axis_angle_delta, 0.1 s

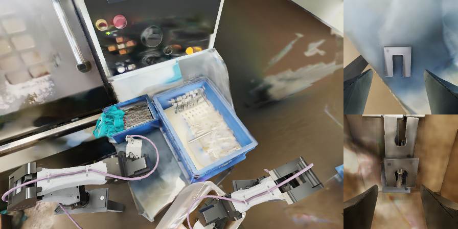R -78 -190 57, -16 16 -97, 75 66 -2, 62. L 110 159 170, 49 -8 -87, -17 -98 0, 73. Camera -96 4 1068, 46 -2 -89, -6 -100 0

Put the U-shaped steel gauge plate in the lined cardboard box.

right position: -0.6 1.8 3.7; rotation: 0.93 0.36 0.00 5.6; gripper: 6.3
left position: -0.3 0.3 -3.5; rotation: 0.81 0.33 -0.48 0.9; gripper: 7.5
